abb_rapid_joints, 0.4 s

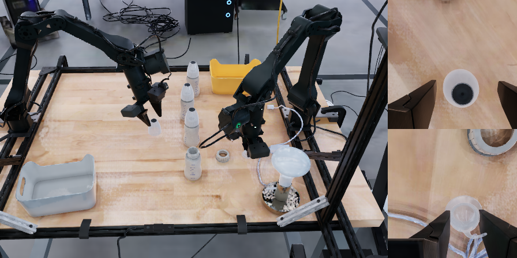R joints 36 89 46 -47 -1 24, -134 -268 38, 0 -2 -100, 98 22 0, 23. L joints 6 115 80 -38 12 37, -4 24 62, -20 -30 -93, -84 55 0, 50. Camera -873 -73 813, 74 -3 -68, -3 -100 1
T_ROB_R: MoveAbsJ [35.9,89.5,46.2,-47.1,-0.6,24.5], vmax, fine, tool0;
T_ROB_R: g_MoveTo 23.4;
T_ROB_L: MoveAbsJ [5.8,114.9,79.7,-38.4,12.3,37.3], vmax, fine, tool0;
T_ROB_L: g_MoveTo 50.4;

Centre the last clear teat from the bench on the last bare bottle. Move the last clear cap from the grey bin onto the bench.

T_ROB_R: g_MoveTo 14.9;
T_ROB_L: MoveAbsJ [-8.5,106.8,51.3,17.2,4.6,11.6], vmax, fine, tool0;
T_ROB_L: g_MoveTo 67.1;
